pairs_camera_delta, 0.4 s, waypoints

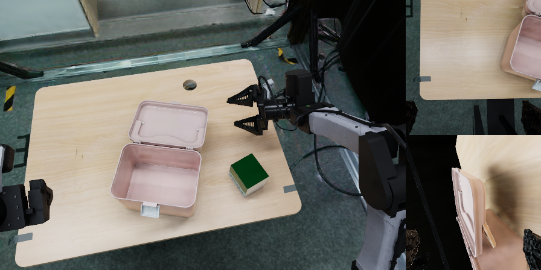R 93 -65 811, -94 4 33, 27 65 71, 94. L -321 114 498, -7 1 100, 99 -14 7, 94. Camera 810, 0 -48 -88

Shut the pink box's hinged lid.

R: position x=-31 y=+12 z=+26 rotation rx=+2.2 ry=-10.5 rz=+6.5 grip=-26
